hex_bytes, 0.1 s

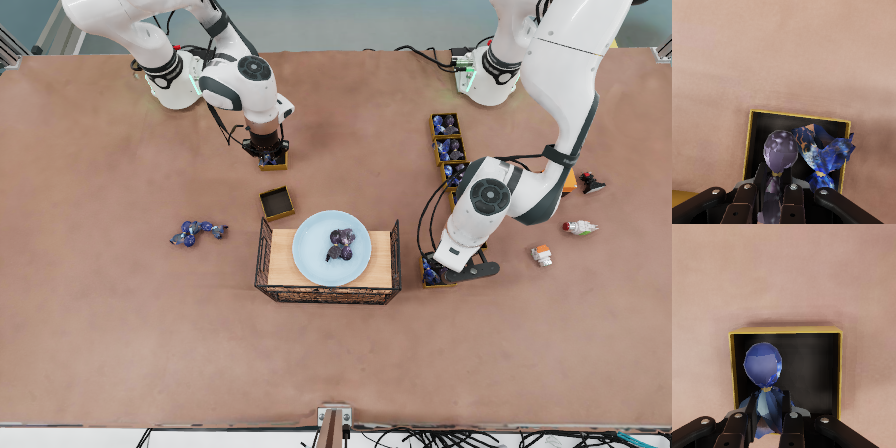R -226 905 550, -11 99 -4, 99 11 2, 22. L 276 900 215, 2 99 -12, -98 0 -18, 18. Camera 934, -2 94 35, 100 2 0

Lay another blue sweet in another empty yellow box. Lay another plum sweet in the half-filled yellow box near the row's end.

800800800800800800FFF8008008008027F9804FF6
